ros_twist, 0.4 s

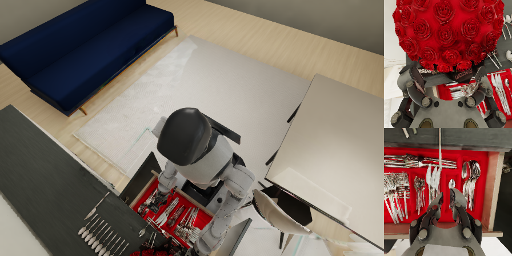R 311 -84 107, 56 5 -83, 9 -100 0, 15. L 459 247 238, 81 -12 -57, -15 -99 -2, 121. Camera 332 214 1398, -41 -33 -85, -62 79 0

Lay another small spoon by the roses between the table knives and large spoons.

right_twist: {linear: {x: 0.103, y: 0.026, z: 0.018}, angular: {x: 0.02, y: -0.06, z: 0.00}}
right_gripper: {position: 0.019}
left_twist: {linear: {x: 0.000, y: 0.000, z: 0.000}, angular: {x: 0.00, y: 0.00, z: 0.00}}
left_gripper: {position: 0.121}
